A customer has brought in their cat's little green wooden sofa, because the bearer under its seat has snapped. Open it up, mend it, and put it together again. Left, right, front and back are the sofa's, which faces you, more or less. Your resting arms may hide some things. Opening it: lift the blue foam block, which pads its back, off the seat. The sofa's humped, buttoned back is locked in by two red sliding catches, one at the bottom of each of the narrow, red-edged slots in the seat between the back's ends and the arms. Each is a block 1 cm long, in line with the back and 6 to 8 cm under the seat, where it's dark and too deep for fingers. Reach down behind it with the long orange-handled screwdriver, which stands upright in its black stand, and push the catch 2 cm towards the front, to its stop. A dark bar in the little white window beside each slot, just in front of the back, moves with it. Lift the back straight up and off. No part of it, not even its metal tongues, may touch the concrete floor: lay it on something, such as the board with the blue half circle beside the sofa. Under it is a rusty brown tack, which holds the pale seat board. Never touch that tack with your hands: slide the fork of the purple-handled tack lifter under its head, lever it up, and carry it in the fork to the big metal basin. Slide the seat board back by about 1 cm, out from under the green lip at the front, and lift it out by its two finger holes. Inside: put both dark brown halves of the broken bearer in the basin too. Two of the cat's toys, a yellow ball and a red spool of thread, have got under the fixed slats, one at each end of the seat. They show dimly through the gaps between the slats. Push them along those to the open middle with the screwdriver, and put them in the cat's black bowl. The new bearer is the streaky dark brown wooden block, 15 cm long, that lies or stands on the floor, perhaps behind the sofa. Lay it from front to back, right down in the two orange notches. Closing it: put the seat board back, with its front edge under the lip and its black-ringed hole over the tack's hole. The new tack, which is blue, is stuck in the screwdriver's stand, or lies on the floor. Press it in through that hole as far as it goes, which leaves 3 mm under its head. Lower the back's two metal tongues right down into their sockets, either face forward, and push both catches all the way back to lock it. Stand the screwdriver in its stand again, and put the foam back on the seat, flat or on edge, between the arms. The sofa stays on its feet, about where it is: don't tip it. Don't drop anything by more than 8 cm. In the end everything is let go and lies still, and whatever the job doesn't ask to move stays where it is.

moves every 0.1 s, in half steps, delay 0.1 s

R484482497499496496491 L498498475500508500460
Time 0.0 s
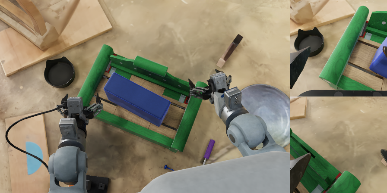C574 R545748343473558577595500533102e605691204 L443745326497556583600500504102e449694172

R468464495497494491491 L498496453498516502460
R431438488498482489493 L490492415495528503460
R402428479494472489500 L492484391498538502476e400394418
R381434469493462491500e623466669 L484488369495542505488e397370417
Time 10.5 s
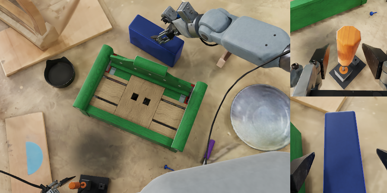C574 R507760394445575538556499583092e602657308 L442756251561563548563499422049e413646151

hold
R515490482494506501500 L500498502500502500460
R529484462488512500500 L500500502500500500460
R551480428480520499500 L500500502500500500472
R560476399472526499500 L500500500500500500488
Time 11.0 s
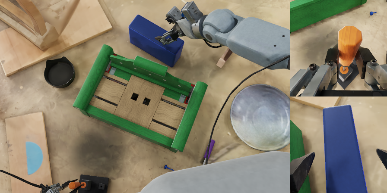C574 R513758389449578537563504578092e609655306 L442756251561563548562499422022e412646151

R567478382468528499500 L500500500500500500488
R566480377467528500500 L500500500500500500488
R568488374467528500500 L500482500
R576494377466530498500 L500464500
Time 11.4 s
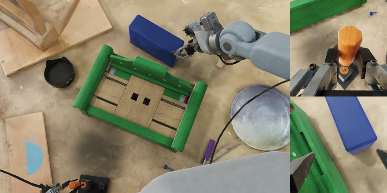C574 R530754367458586528579520558092e625650294 L442755251561563548562499422022e412645151

R574498379466530498500 L502440500
R575498381468530499500 L502428500
R580500378466532498500 L502414500
R580500380466532498500 L504408499
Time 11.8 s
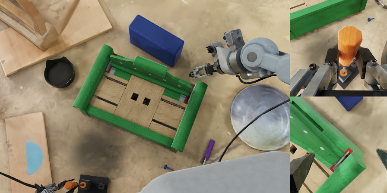C574 R547754342464592515590530531092e638644281 L441743251561563548563499422022e414637148

R579500384468532497500 L499400508502496500490
R581502382466532496500 L493392517502492498490
R582514380466532498500 L473396548507478495490
R583526384466532496500 L456406578513462494490
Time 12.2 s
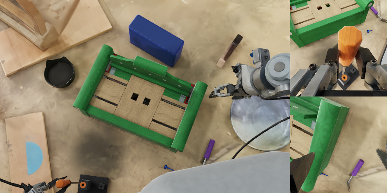C574 R564754318467595500595533500092e646634269 L440723255559561553568499426022e420628143

R581548386466530496500 L446412588515456494490
R579562394468530497500 L448410592515456493490
R575576407472528495500 L449408595515456493490
R569584420476524496500 L452408591515458494490
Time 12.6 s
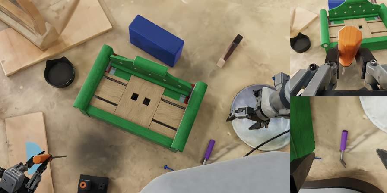C574 R579764296467593485592528472092e649629262 L428705273540553575588500453022e428631139

R546570443482516497500 L453412597514454492490
R535554459489510496500 L452418603514452490490
R515526484496506499500 L462442615513448486490e494610535
R505510493 L466466624510442479490e473636564
